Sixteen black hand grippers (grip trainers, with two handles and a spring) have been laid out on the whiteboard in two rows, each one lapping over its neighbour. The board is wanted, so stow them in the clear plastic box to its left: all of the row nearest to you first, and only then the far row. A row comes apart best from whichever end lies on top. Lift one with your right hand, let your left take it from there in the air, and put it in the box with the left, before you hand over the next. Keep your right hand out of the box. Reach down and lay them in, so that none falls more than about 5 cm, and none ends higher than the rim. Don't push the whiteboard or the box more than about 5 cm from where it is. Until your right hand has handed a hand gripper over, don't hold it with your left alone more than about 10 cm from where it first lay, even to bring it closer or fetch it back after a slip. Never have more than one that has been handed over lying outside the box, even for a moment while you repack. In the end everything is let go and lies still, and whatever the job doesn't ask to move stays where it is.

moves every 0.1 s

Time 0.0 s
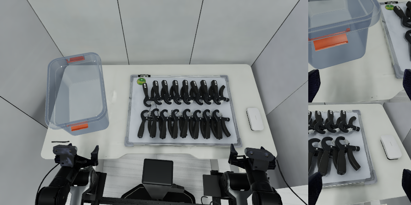C562 R588681295516553583599492486101 L429682297506559580600501492101

R497498504496498500460
R493496507493497499460
R489501517484495501460
R486505524478494502479
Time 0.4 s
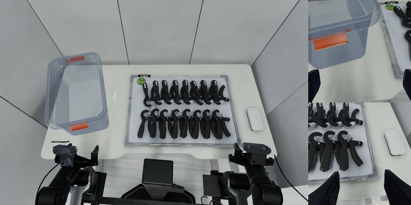C562 R586683298513564576599492489051 L429682297506559580600501492101

R487520536473494509492
R493516528482495510500
R497523533482495516500
R502526533488495521500
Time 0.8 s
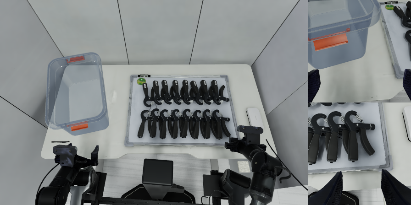C562 R584691307500583556600504494047 L429682297506559580600501492101

R504531535490496527500
R504525526496497523500
R502520518498498518500
R500511510500499510500
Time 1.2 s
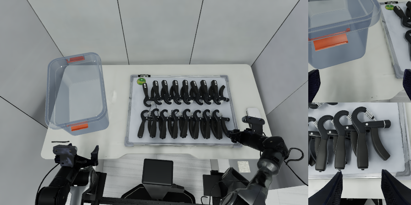C562 R585699315478583551596528495047 L429682297506559580600501492101

R499505505500499505500
R500502502
hold
hold
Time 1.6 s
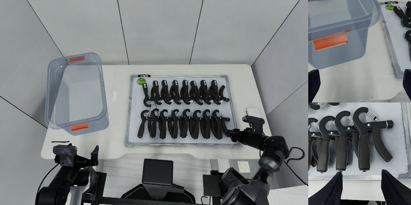C562 R585699316476583551595530496047 L429682297506559580600501492101

hold
hold
hold
hold
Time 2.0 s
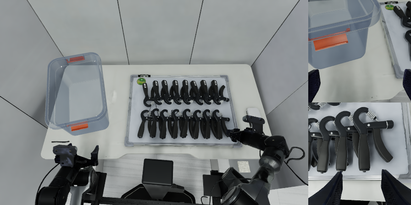C562 R585700316476582551595531496047 L429682297506559580600501492101

hold
hold
R498507503502500501495 L503498502498501498484
R496514506504500503495 L506497503497501496484
R493530514506500505500 L513493508494502492492
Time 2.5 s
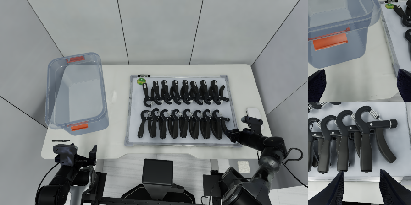C562 R584703317473581552594534497043 L430682298507561579600500492086

R492542521507501506500 L520488512491503488500
R492552523505501505500 L528484519488503481500
R492556522502501502500 L532481525486501477500
R493548518 L534480533484499473500
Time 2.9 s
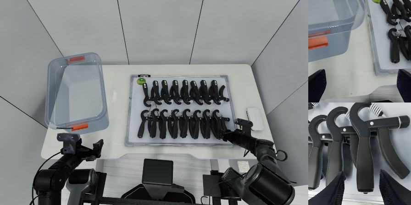C562 R581720324468577556591541497042 L438678303520570568598481490086

R493540515499500497500 L534478538483497471500
R495525511499500497500 L531479543484494469500
R496517508499499497500 L528480546484492468500
R498508504500499498460 L525480548485490467500
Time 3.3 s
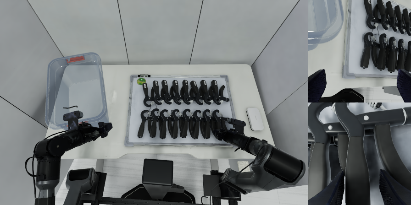C562 R580729327470578554592539495042 L446674314538574556589454501086

R498504501500499499460 L523480550486490466500
R500501499499499499473 L522480550487490466500
R500501499499499499474 L522479551488490466500
R500496499499499499474 L523478552488491466500
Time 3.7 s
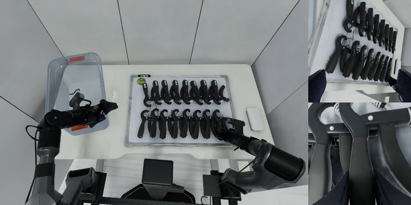C562 R579729328469578555592539496027 L455668331560565547563426522086

R501491499500499499474 L522478553488491465500
R501478500501499500490 L522478554488492465500
R500466502503498500490 L522478555488492465500
R493454506503498503490 L521478553488493467500
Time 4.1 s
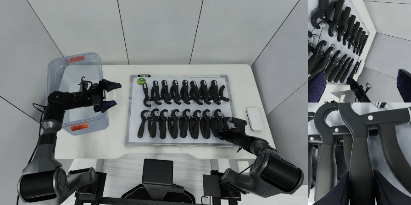C562 R579724327469578554592539495027 L462663348576547545530413540086

R484448507502498506490 L521479550489494468500
R466445513501497512490 L518482543490495473500
R452445518501496517490 L515484537492495477500
R440445522499496522490 L511487527494497483500
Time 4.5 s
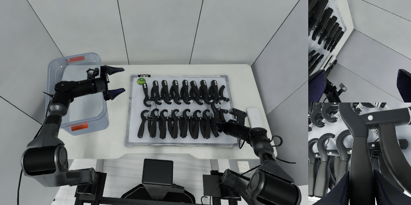C562 R569709332458573554586552497027 L467659362584531546503414551086

R435444525498496525490 L508490519496498487500
R431443527495497526490 L506493511498499492500
R430444527491498528490 L505494505499500495500
R430445527487498528490 L504495503500500497500
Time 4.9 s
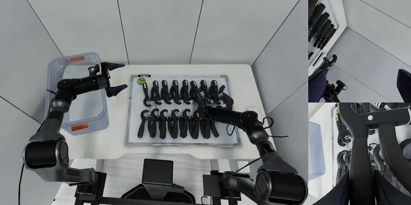C562 R551695340440563550571570496027 L468658365585526546497416554086

R430444526485498528490 L503496502
R430444526483498527490 L502496502
R429444525482498527490 L502497502
R429443524481498527490 L502497502
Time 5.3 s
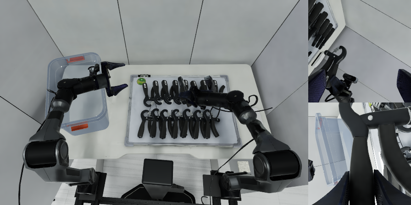C562 R526678352421549537544587479027 L469658366585525547495416554086

R430443523480498526490 L502498501
R430442523479497525490 L501499501
R430441523479495525490
R437446518481494523490
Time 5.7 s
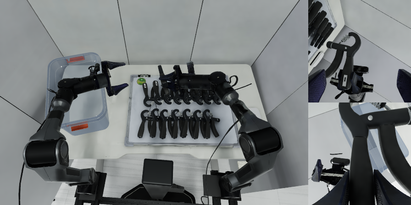C562 R504663363410533527520589459027 L469657366585524546495416553086

R444450513483494520490
R459460506487495515490
R470467502491496511490
R483476498496497507490
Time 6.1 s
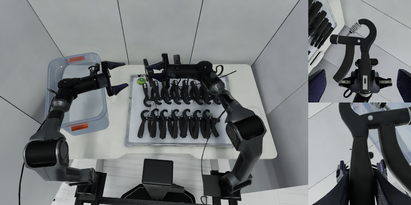C562 R491655368405523520509584446027 L469657366585524546495416553086

R491481495499497505490
R496484493501497503490
R497485493502498502490
R497485493502498502490
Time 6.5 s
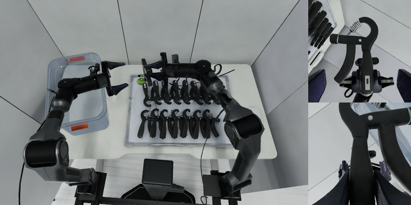C562 R490655368404522519508583444027 L469657366585524546495416554086

R497485494502498502490
R498487494502498502490
R499490495
R500494497
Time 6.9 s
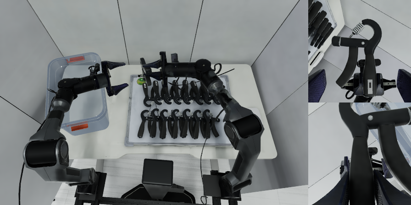C562 R489653368404521518508583445027 L469657366585524546495416553086

R500494498
R500495498
R500496499
R500498500
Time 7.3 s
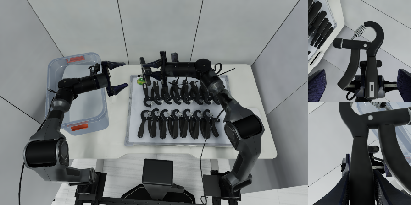C562 R489651367404520518507584446027 L469657366585524546495416553086

hold
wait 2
L508500503
L516501506500501500500
L533502512500502500500
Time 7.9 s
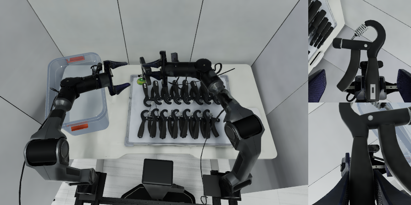C562 R489651367404520518507584446027 L472658367586524546496416554086

L545503517500502501500
L548504519500502501500
L546505519
L532505515
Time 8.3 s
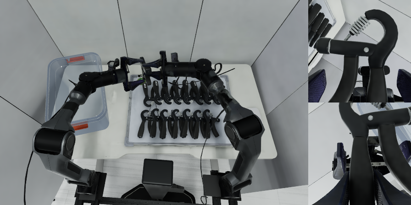C562 R489651367404520518507584446027 L488659372587525543498416554086

L521504510
L509501506501499500460
L504500503501499500460
L501499501501500500460
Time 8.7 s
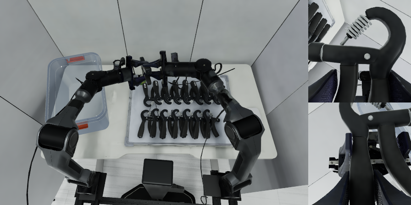C562 R489651367404520518507584446027 L492660374586525544497416554058

L501499500501500500460
L501499500501500500460
L500500500501500500460
hold
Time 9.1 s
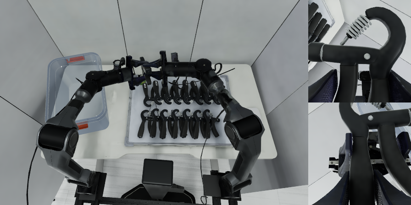C562 R489651367404520518507584446027 L492660374586525544497416554057

hold
R500500500500500500521
R500501499499500500521
R500501499499500500517
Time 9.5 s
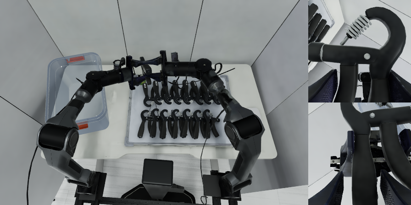C562 R489650367403519518506584446045 L492661375586525544498415553057

R500502499
R500503500 L501498499
R500503500 L500498499
R500503500 L500498499
R500503500 L500498499
R500502500
R504502499 L495497498
R508501499 L490496496500500501490
R518502496501501498500 L474496496499499505490
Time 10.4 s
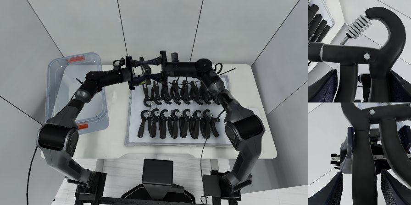C562 R489650366403519517507584446046 L490661375586526544498416554057

R526504494503501496500 L460495496498498510490
R538510491506502492500 L442499501495494518490
R546517487508502489500 L430501505494491524490
R552527481511503484500 L419504511491486530490
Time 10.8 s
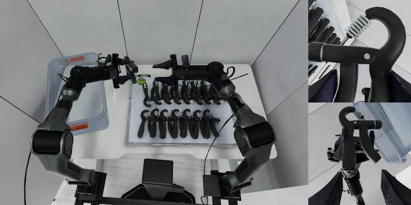C562 R501653362406526520512586450046 L472661377576543548509419558057

R554534477514503481500 L412507514489482533490
R555540474515502478500 L409512516486476534490
R556542473516502477500 L407516517485473534490
R558543474516502476500 L406524518484469533490
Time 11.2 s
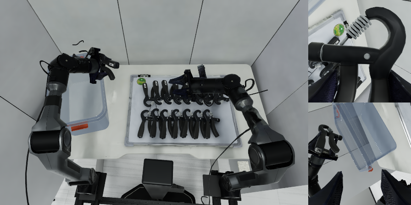C562 R519664351413543526532587463046 L445663382542573554522434572057

R558543475516501475500 L405528519484466533490
R558544476515501475500 L406530518486465532490
R559544476515501475500 L408530518487464531490
R559544476514501474500 L422538517488469527490
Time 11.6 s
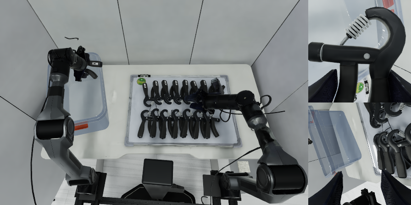C562 R535675342425557532551582474046 L420672388501587549514451586057

R559543477513501474500 L436545516488473522490
R560543477511500474500 L455559514487481514490
R560543476509500474500 L469569513486486508490
R559543476507500474500 L477577512486489504490
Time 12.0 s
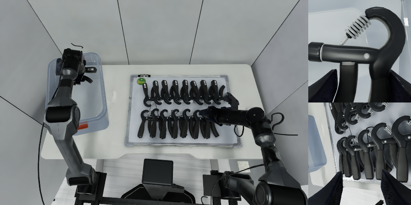C562 R555689331444573540574566484046 L405695393475592529499469595057

R558542475505501474500 L479580511486490502490
R551536478503501478500 L481576510489491502490
R544531481501500481500 L481571510491492502490
R533523486500500486500 L483558509494494503490
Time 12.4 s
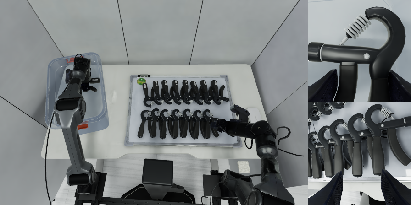C562 R569700323461582541586549485046 L402722395474596512490485598057

R525517491500500489500 L484547509497496503490
R516510496500500493500 L487531507500498503490
R510506499500501496500 L489520506502499503490
R507504500501501497500 L490510505503499503490
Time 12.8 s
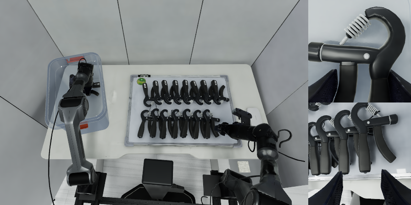C562 R573702321465585540589543486046 L401734396474596509488488598057

R505503501 L491507503502500503490
R505503501 L490505501501500503490
R505503501 L491504501501500503490
R504503501 L491504501501500503490
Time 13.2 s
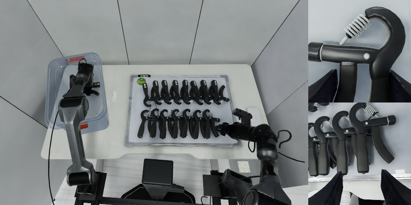C562 R574703321466585541589542486046 L401734396473596509487487598057

R503502501 L491504501501500503490
R502501501 L491504501501500503490
L491504501500500503490
L491504501
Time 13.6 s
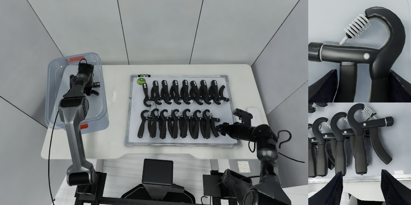C562 R574703321467585542590542486046 L401734396472596510486486598057

L492504501
L493503501
L495502500
L496502499
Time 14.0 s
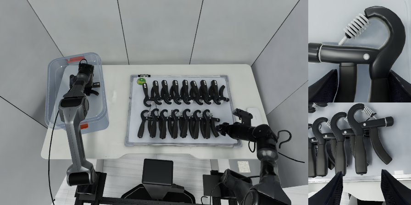C562 R574703321467585542590542486046 L400735397471595510487486598057

L496502499
L496501499
R496507502501500501500 L498500499500500500521
R491513504504500502500 L500499500500500500521
R483526509507500503500 L500498500500500500516
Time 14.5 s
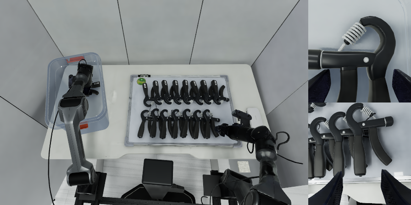C562 R574706321468584544590542487046 L398735397470595511487484598075

R476535514509499504500 L505496498
R476544514507500501500 L508494498
R479549513504500498500 L508491498
R486543512501501496500 L510482498
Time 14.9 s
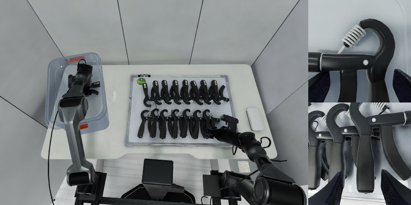C562 R566721325466581548590543491046 L397735398470595511487484598076

R491535511500501496500 L511473498500501499500
R495522509500502497500 L514457497502502499500
R495514506 L517444496503503499500
R497507503500501500460 L521433494505504499500
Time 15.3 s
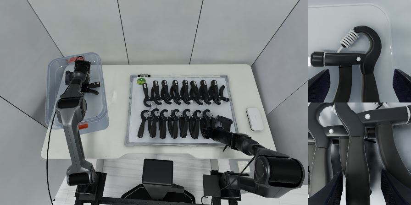C562 R565729328471583548591539489039 L397724398469594516490481598076

R497504501500500501460 L526430491506505499500
R497502500499500501468 L531428489508506499500
R497502499499500501474 L533428488509507499500
R497498499499500502474 L533428487510507499500
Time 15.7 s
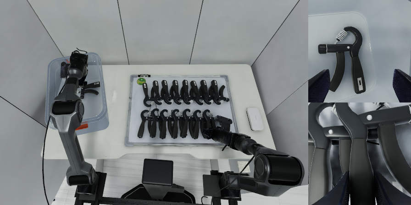C562 R565729328471583548592539489027 L402702397469591528496469595076

R497495499499500502474 L532429487510507499500
R497484499499500503490 L535434485509510495500
R496473499501499503490 L538438482509512492500
R493460503502499505490 L545446479507517487509
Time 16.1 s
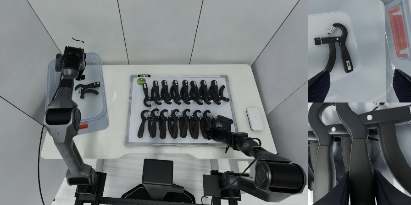C562 R565727327470583546591539488027 L407684395472587540503459591076

R489450507502499507490 L551453476506520483509
R476444513500501513490 L558459474505526479500
R465442517499501518490 L563463472506530476500
R449440523497501525490 L565465470507532474500
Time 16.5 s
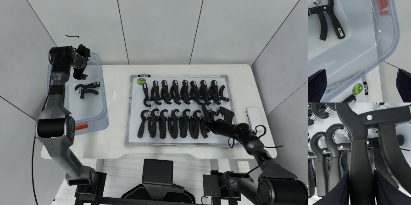C562 R558710332459578547584552487027 L422670388504586551518449584084

R438437527496501530490 L568465470509533473500
R431437529493501532490 L570469469511533472500
R429438530490500534490 L572472468512533471500
R429437530487499534490 L573477467513531470500
